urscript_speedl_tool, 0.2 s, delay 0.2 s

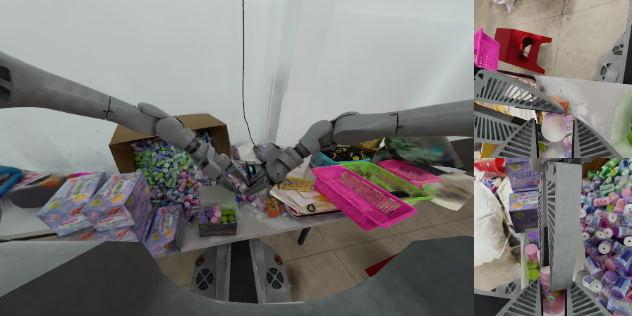R 47 389 408, -71 71 -2, -2 1 100, 27. L 24 375 408, 68 73 1, -70 66 -28, 41. Base. Camera 603, 0 50 86, 100 0 0

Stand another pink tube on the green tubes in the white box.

speedl(in_tool([-0.002, 0.001, 0.000, 0.00, 0.00, 0.00]), a=5) # right
rq_move(201) # right
speedl(in_tool([-0.001, -0.001, 0.002, -0.01, 0.00, 0.01]), a=5) # left
rq_move(203) # left
set_base([0.000, 0.000, 0.00])
